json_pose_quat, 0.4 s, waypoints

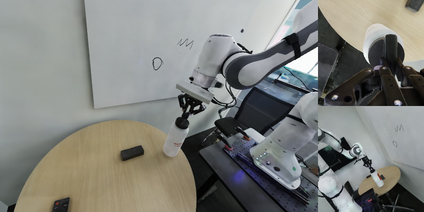R 376 -304 313, 2 -1 -100, 42 -91 2, 17. Camera 793 7 655, -52 -66 -55, -84 49 21
{"arm": {"position": [0.376, -0.304, 0.313], "rotation": [0.009, 0.977, 0.213, 0.007], "gripper": 0.017}}

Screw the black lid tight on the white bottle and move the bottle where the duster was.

{"arm": {"position": [0.355, -0.367, 0.301], "rotation": [0.000, 0.976, 0.218, -0.002], "gripper": 0.000}}
